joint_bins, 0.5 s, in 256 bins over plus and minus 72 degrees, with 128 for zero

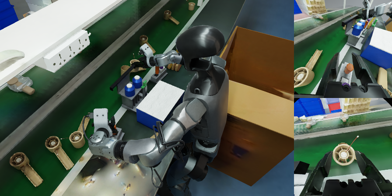R joints -40 -43 13 -7 71 33 -34, 408 -183 114, 92 1 -40, -5 -99 -14, 56. L joints -50 91 -57 18 -80 -10 -65, 302 208 134, 41 -84 -37, -89 -46 7, 31. Camera -78 568 801, 33 -59 -74, -87 -48 0

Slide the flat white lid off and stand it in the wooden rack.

128 128 128 128 128 128 128 49 141 131 127 113 126 105 120 93
